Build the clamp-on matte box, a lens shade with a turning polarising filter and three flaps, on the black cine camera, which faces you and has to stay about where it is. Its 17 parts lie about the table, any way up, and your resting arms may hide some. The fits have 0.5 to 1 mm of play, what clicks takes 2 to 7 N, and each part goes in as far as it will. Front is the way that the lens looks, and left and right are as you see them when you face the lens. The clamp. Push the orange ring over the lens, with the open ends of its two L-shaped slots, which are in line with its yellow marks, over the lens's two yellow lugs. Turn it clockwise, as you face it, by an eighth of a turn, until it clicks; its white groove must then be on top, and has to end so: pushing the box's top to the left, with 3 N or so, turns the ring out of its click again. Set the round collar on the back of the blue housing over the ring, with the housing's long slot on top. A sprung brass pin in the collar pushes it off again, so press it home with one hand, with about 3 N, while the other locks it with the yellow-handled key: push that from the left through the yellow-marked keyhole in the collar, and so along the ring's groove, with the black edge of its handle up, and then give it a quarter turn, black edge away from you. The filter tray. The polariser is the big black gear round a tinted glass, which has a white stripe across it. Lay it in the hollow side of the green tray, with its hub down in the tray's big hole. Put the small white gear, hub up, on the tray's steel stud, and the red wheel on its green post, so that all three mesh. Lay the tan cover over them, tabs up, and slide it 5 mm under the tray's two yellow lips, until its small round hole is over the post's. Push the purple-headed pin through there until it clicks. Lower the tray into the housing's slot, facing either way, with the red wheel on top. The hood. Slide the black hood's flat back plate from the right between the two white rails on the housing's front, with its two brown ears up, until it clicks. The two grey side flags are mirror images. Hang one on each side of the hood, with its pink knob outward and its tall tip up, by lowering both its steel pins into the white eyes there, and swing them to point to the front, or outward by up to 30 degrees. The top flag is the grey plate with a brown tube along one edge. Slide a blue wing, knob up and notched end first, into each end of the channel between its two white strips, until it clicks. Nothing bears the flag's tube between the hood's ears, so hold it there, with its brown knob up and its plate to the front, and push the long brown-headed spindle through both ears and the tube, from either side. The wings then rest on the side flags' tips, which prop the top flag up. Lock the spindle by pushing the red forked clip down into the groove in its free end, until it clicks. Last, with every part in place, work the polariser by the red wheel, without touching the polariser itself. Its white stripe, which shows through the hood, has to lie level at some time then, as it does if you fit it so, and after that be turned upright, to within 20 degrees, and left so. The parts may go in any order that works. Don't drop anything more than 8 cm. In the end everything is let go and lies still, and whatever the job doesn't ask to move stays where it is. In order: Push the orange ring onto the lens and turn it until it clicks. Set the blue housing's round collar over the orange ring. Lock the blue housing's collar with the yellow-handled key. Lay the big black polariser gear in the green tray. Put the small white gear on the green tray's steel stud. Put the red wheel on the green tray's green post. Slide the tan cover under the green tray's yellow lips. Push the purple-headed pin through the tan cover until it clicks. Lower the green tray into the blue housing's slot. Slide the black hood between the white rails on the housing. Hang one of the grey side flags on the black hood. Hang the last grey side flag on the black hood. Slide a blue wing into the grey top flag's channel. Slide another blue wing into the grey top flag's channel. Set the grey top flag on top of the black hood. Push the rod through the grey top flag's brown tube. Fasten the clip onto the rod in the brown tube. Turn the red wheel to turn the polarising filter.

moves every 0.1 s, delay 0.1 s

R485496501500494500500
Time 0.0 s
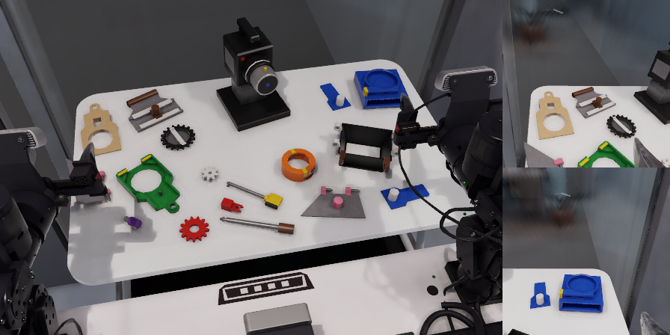C549 R569626398489508599599492511087 L431630371504514599599484499088

R470492503500488501500
R470486503501488502500
R479483502498492508488
R483488502492495514488
R484494501488496516493
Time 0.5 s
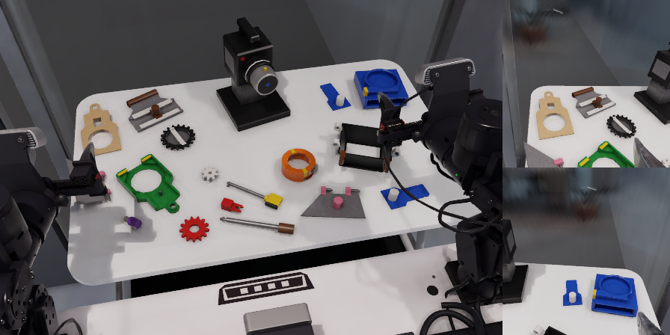C549 R558625399475513596597498526080 L431630371504514599599484499088

R485498501485497517500
R486499501484498517500
R486500500484499517500
R486500500484500516500
R486500501484501515500
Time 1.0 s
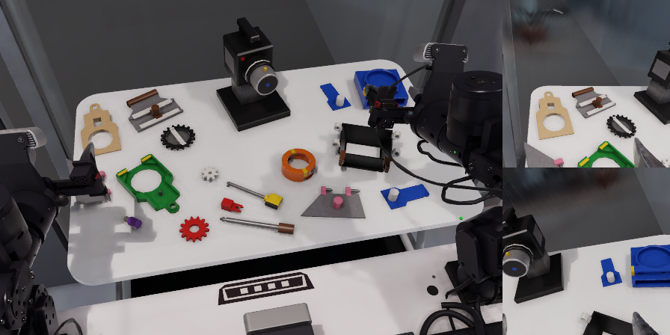C549 R551626399466530589593528526076 L431630371504514599599484499088

R486500501483502515500
R486501500483502515500
R487501500483503515500
R487502500483504514500
R486502501482505513500
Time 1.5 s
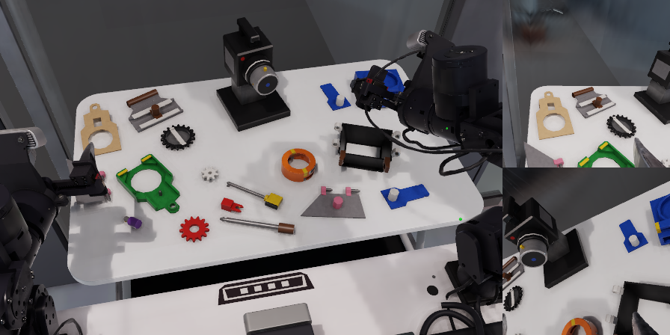C549 R545627399461546580584552512076 L431630371504514599599484499088

R487502501482506513500
R487502500482507512500
R487503500482507512500
R488504500482508511500
R489504500482509511500
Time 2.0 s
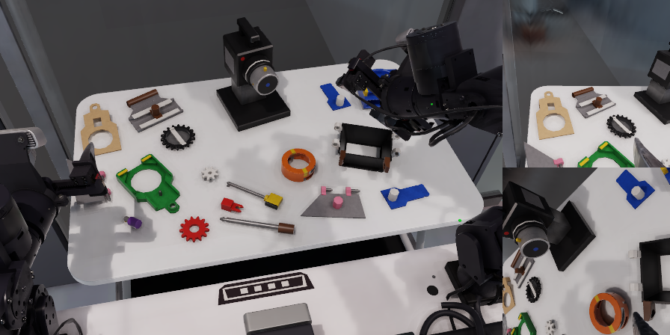C549 R539630400458561567574566486076 L431630371504514599599484499088

R489505500482510510500
R489506500482510509500
R489506499483511509500
R490506499483512508500
R491506500482512507500
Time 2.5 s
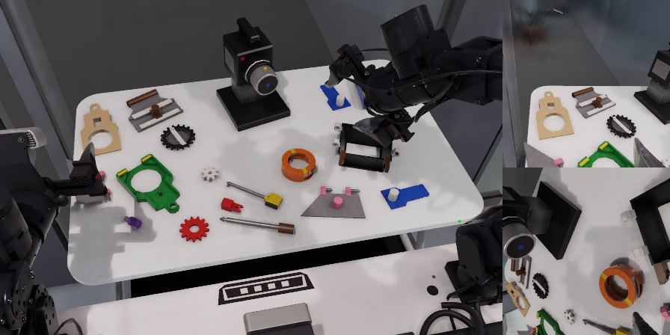C549 R534634400459573554560566455076 L431630371504514599599484499088

R491507500482513507500
R492508499483513506500
R493508499483514506500
R493508499483514505500
R493509499483515504500
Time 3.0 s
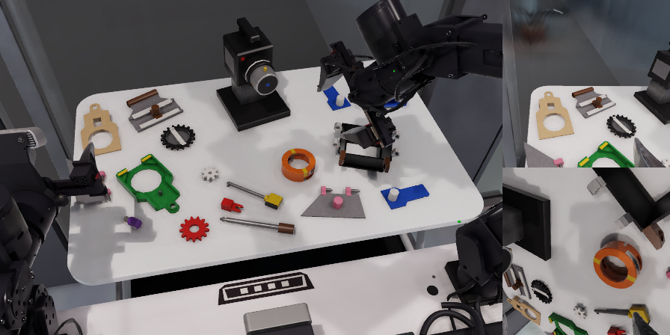C549 R530639400462583540542554427076 L431630371504514599599484499088

R494509499484515503500
R495509499484516503500
R496509498484516503500
R496510498484516502500
R496509498484517501500
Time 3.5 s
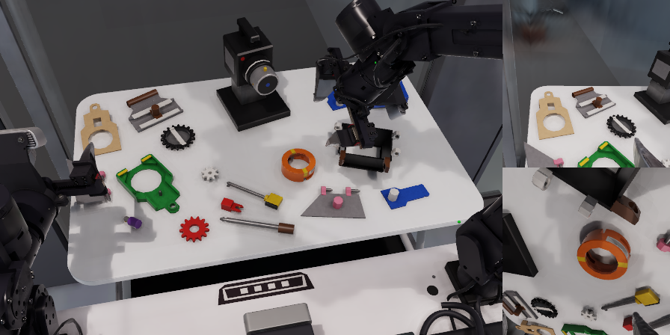C549 R528644400466590526520534408076 L431630371504514599599484499088

R497509498484517501500
R497509498484517500500
R497510498484517499500
R496512498485517499500
R495514497485517498500
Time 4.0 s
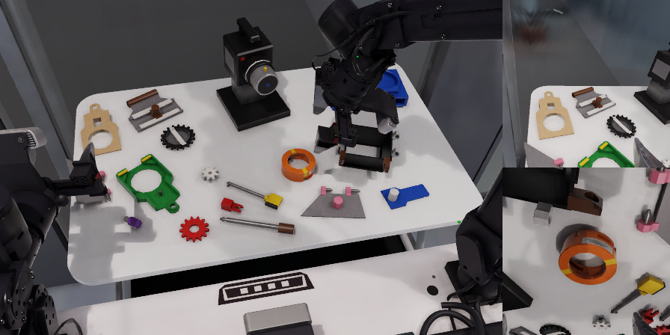C549 R526650400471595512495511401076 L431630371504514599599484499088

R495515498491511499500
R496514498496504499500
R496511499
R496510499
R497508500
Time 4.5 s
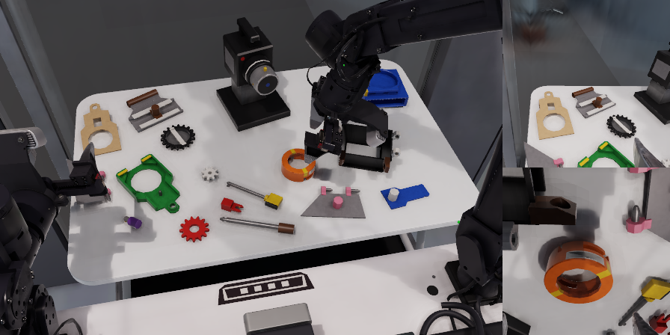C549 R524657400473596505484501401076 L431630371504514599599484499088

R498507500
R498507500500499500500
R498507499
R498506499
R499503499
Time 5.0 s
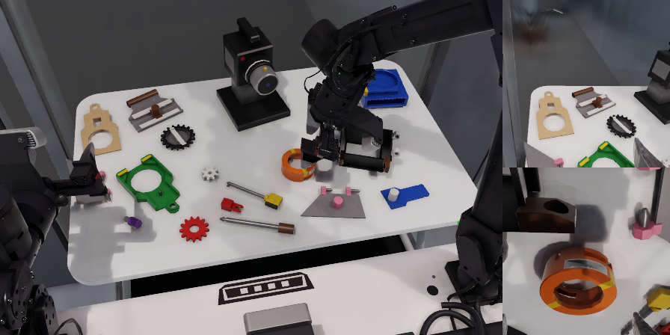C549 R523660400473596505484501401076 L431630371504514599599484499088

hold
hold
R500500498
R500500498
hold
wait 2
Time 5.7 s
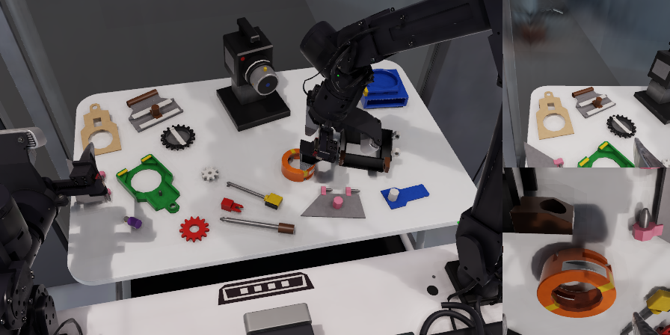C549 R522661400473596505485501401076 L431630371504514599599484499088

hold
hold
R498508500
R496515501
R495517502500499500500
R496511503
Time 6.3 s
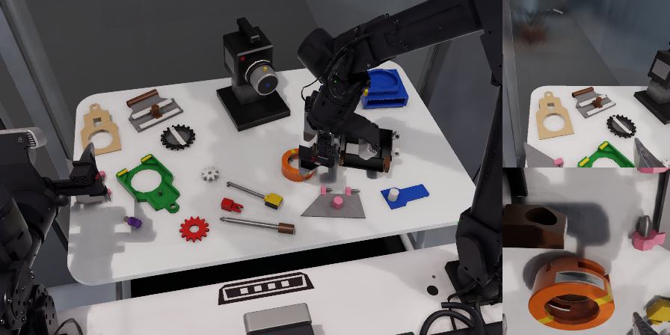C549 R522664399474596504485500401076 L431630371504514599599484499088

R496509502
R497509501
R497509501
R497507502
R498504502
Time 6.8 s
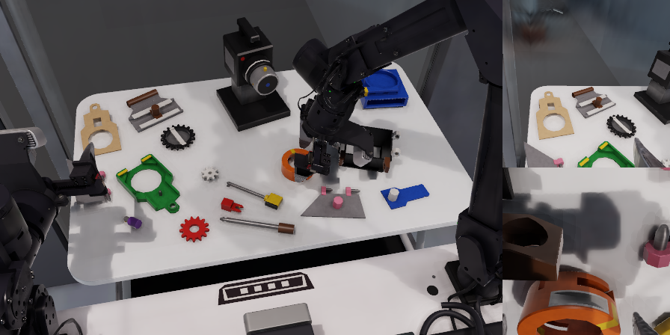C549 R520669400474596503486500401076 L431630371504514599599484499088

R499505502
R498507502
R498506501
R499502501501500500474
R500500501501500500474
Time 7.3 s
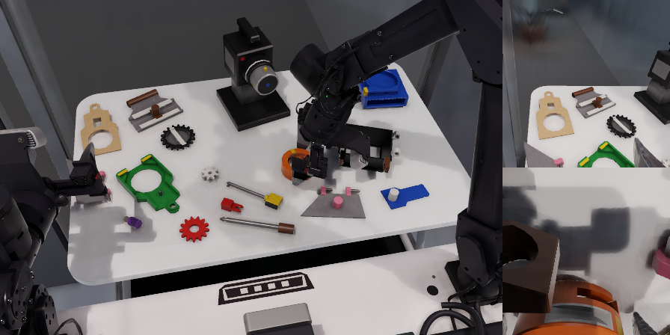C549 R519671400473596504486500401070 L431630371504514599599484499088

R500500501500501500485
R500500501500501500489
R500500501500500500489
R500500501500500500489
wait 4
R500493500503496500490 L506497506501507501500
R500486500506493500490 L513494511502515502500
R500485501510487499490 L518488514505520503500
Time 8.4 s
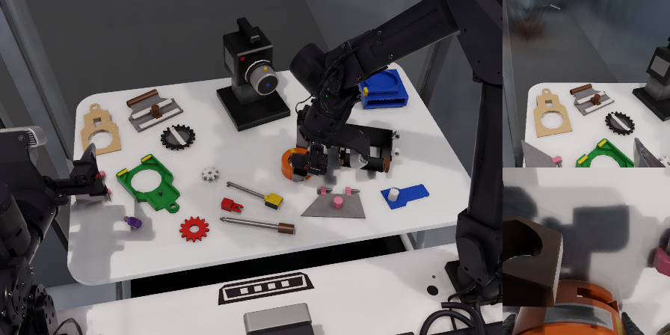C549 R519670400473596505488501401061 L432631372508516598598483495088

R500490501512483498490 L520484514507522504500
R500494502513482497490 L520483514508521505500
R499493504514482498490 L519481514509521505500
R498492505514482498490 L518482513508521505500
R498492505514481497490 L518483513508521504500
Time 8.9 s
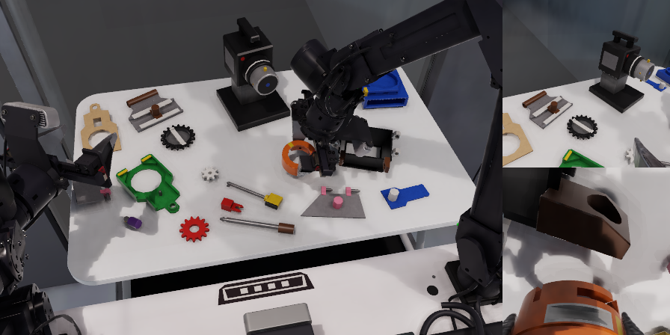C549 R519666400473595514513518403061 L440628379539513591592486463088

R498492505515481497490 L518485512507521504500
R498492505515482497490 L518486512507520504500
R498492506516482496490 L518488512506520504500
R497492507516482496490 L518490511505520504500
R497492507516482495490 L517490511505520504500
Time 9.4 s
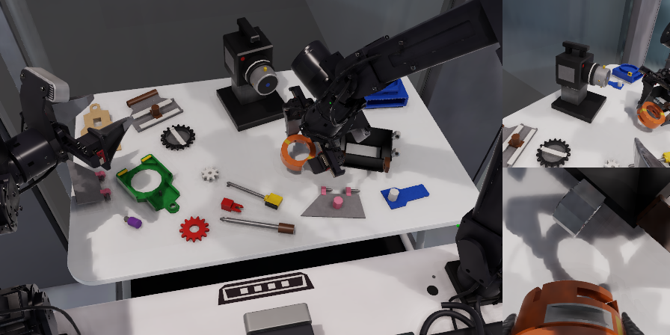C549 R519664401472593526541536416061 L447622386566510575575493435088

R497491507516483495490 L517492510504521504500
R497491507516483495490 L512496505503513502500
R497491508516483495490 L506500499501506501500
R497491508516483494490 L502500498
R497491508517484493490
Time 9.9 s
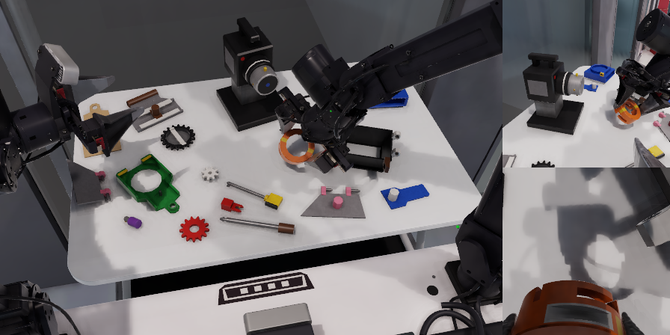C549 R518662403471588537565547440061 L452620390579509560561498421088

R496491509517484493490
R496490509517484493490
R496490509517485493490
R496490509517485492490
R496490509517486492490
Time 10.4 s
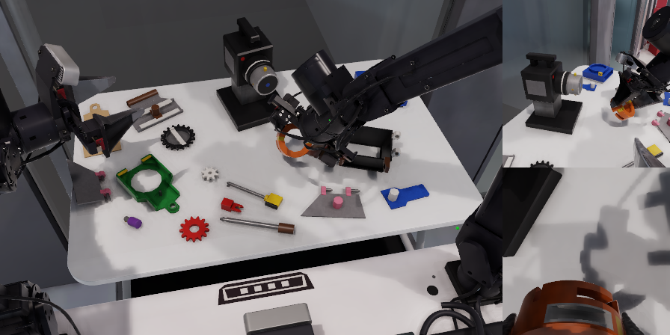C549 R517660405470582549582549470061 L453620389580509560560498420088

R496489509518486492490
R496489509518486491490
R496488510518487491490
R496488510518487491490
R496488510518488490490
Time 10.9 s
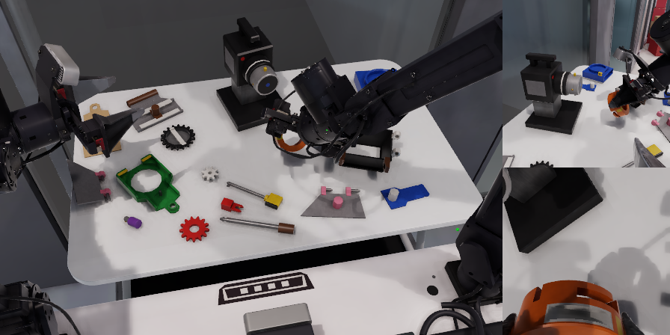C549 R516658407468573560592539500061 L453620389580509560560498420088

R496488509518488490490
R496489509518489489490
R496490509518489488490
R496489510518490488490
R496489510518491488490
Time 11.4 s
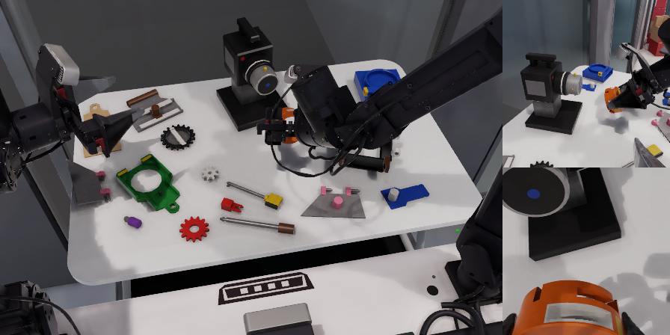C549 R514655410468563571595519526061 L453620389580509560560499420088

R496489509518491488490
R496489509518491488490
R496488509518492487490
R496488509518493487490
R496488509518494487490
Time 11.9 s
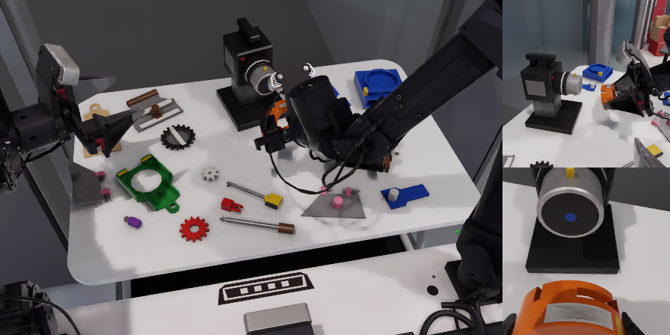C549 R513653413468551580590491542061 L453620389580509560560499420088

R497489509517495486490
R497488509517495486490
R497488508517496485490
R497488508517497485490
R497488509517497485490
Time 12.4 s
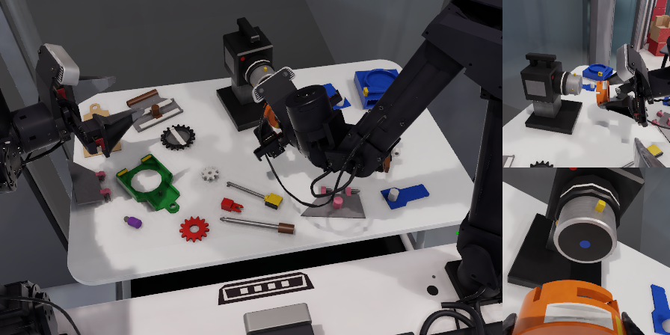C549 R511651416472539588580459544061 L453620389580509560560499420088

R497488509517498485490
R496487509517499485490
R496487509516500485490
R497487509515501485490
R497488509514501484490
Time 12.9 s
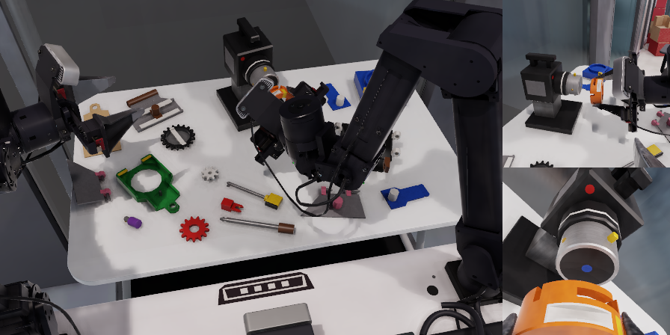C549 R510650419477526594563430535061 L453620389580509560560499420088

R498490506510501490490
R498491505510502490490
R498491506511503488490
R499492505509502491490
R500492503506501497490
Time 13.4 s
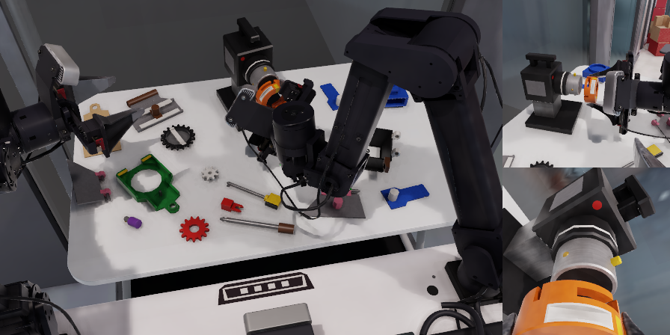C549 R509649422483516597545414522061 L453620389580509560560499420088

R500492501503501501490
R501493501
R501494500
R500494500
R500494500
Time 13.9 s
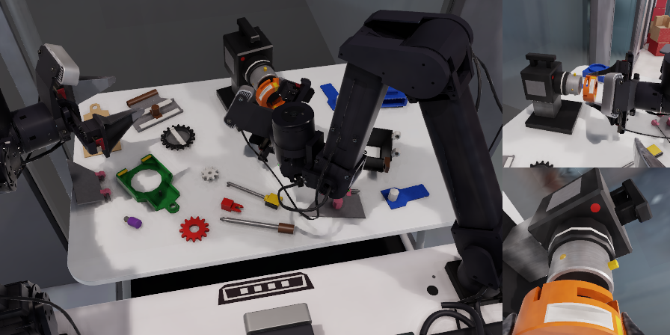C549 R509648423484514598543412520061 L453620389580509560560499420088

R500496500
R500498500
hold
hold
hold
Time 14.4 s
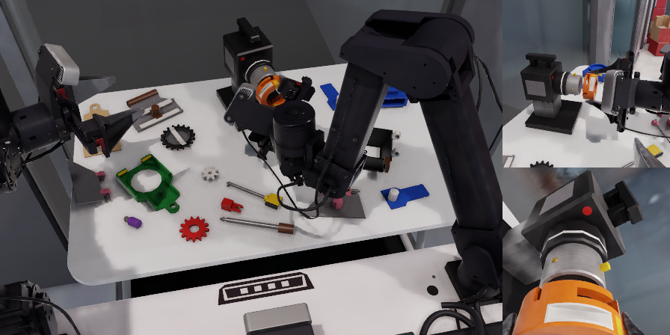C549 R509647423484513598544412519061 L453620389580509560560499420088

R499499501
R499499501500501499490
R498499504
R498501505
R499502504
R500503502
R500503501
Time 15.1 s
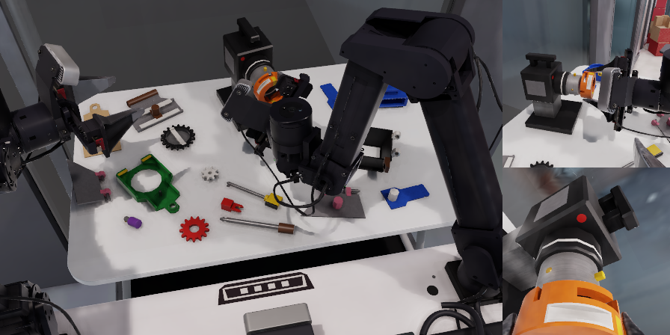C549 R508646424485512598545413518061 L453620389580509560560499420088

R499503501
R499503501
hold
hold
hold
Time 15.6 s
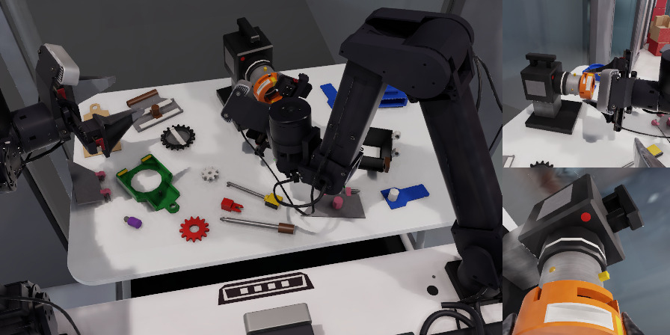C549 R508647424485513598544412518061 L453620389580509560560499420088

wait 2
R500500501499500500490
R500500502
R499499503
R498497503
R498497502
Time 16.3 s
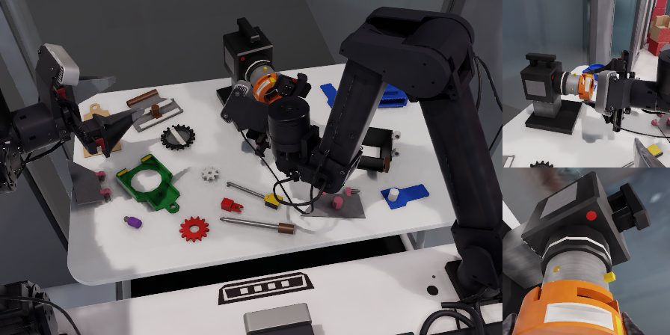C549 R507647425485514598543412519061 L453620389580509560560499420088

R499498502
R500498503
R500498503
R499499502
R498500503
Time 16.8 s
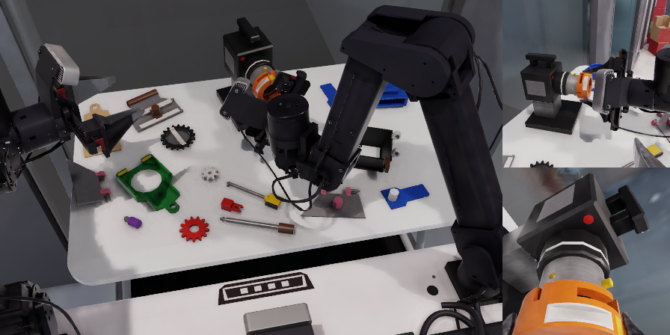C549 R507647426485514598543412519061 L453620389580509560560499420088

R497500505
R498499504
R498500503
R498500502
R498500502
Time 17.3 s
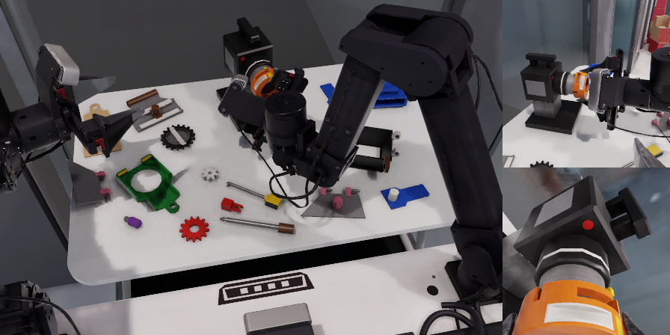C549 R506647428485514598543412519061 L453620389580509560560499420088

R498500504
R497499505
R497499504
R498500505
R498499505
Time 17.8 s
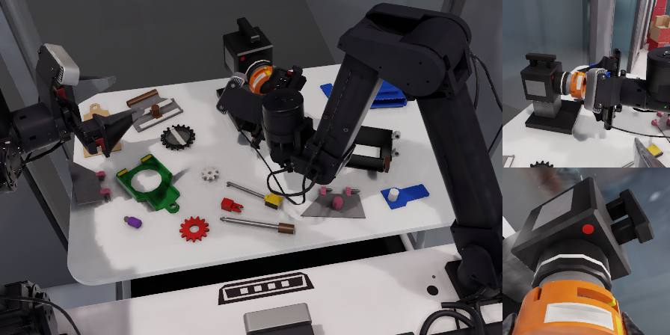C549 R506647429485514598544412519061 L453620389580509560560499420088

R498499504
R499500503
R499499502
hold
hold
